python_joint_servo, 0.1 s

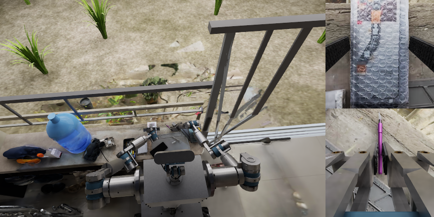R joints 139 -95 -117 -27 33 47 -31, 600 -64 25, 38 32 -87, 64 -77 0, 6. L joints -117 -105 146 -37 10 50 -63, 613 122 10, 45 -1 -89, -1 -100 1, 91. Camera -151 49 1602, 53 -3 -85, -8 -100 -2
right.servo_j([2.422, -1.658, -2.049, -0.463, 0.580, 0.822, -0.534])
right.gripper.move(0.006)
left.servo_j([-2.048, -1.829, 2.556, -0.645, 0.170, 0.867, -1.104])
left.gripper.move(0.091)

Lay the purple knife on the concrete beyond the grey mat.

right.servo_j([2.424, -1.660, -2.048, -0.450, 0.586, 0.813, -0.543])
right.gripper.move(0.022)
left.servo_j([-2.056, -1.844, 2.552, -0.608, 0.179, 0.851, -1.116])
left.gripper.move(0.089)
